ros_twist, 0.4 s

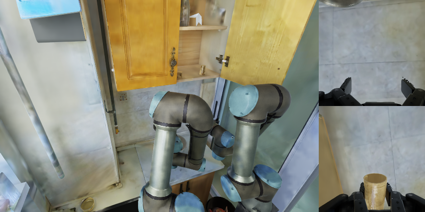R 483 -80 509, 99 12 0, -2 15 -99, 37. L 569 99 417, 97 -13 -19, 15 99 5, 88. Camera -269 436 1055, 82 -31 -49, -35 -94 0

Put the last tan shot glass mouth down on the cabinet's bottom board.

right_twist: {linear: {x: -0.001, y: -0.004, z: 0.057}, angular: {x: 0.24, y: -0.01, z: 0.01}}
right_gripper: {position: 0.000}
left_twist: {linear: {x: 0.018, y: -0.023, z: -0.050}, angular: {x: 0.00, y: 0.15, z: 0.02}}
left_gripper: {position: 0.088}
